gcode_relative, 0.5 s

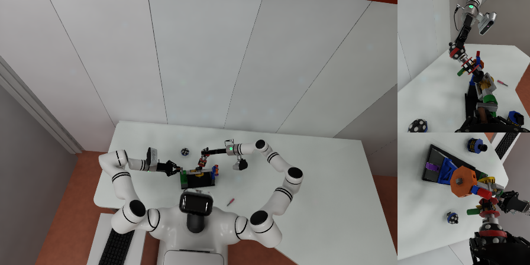R 420 -26 232, 13 80 -58, -50 56 66, 51. L 338 128 153, 16 -86 -49, -98 -19 0, 12. Camera -161 6 1423, 51 2 -86, 8 -100 3

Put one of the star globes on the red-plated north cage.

T1 G91 G1 X-4.3 Y1.5 Z-4.5 A0.0 B0.0 C0.0 S8.5
T2 G91 G1 X0.0 Y0.0 Z0.0 A0.0 B0.0 C0.0 S0.0
